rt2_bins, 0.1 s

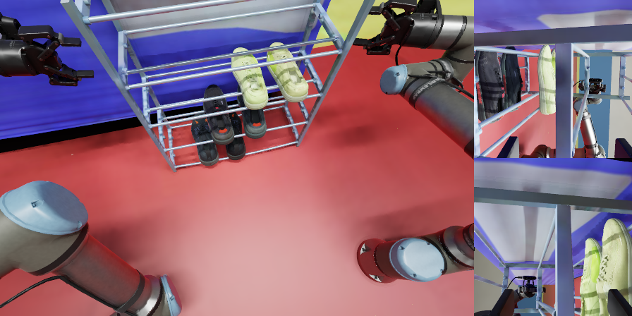R 597 -384 533, 51 85 -13, 0 -15 -99, 87. L 637 319 534, 3 -97 -23, 0 -23 97, 87. Camera 110 68 928, 42 -10 -90, -23 -97 0

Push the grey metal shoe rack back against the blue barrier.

0 128 129 128 128 128 128 0 128 127 128 128 128 128 0
